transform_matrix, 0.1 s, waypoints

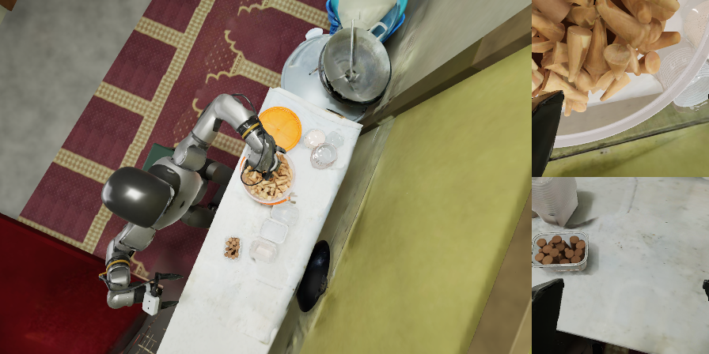R 166 -286 220, 76 28 -59, 35 -94 -1, 82. L 246 260 222, 30 19 -94, -4 98 19, 82. Camera 249 171 1035, -2 4 -100, 86 50 0
right matrix: 0.555 0.348 0.756 0.166 0.201 -0.938 0.284 -0.286 0.808 -0.006 -0.590 0.220; gripper: 0.082
left matrix: -0.954 -0.041 0.296 0.246 0.018 0.981 0.192 0.260 -0.298 0.188 -0.936 0.222; gripper: 0.082

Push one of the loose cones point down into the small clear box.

left matrix: -0.954 -0.044 0.296 0.248 0.015 0.980 0.196 0.259 -0.298 0.192 -0.935 0.218; gripper: 0.076
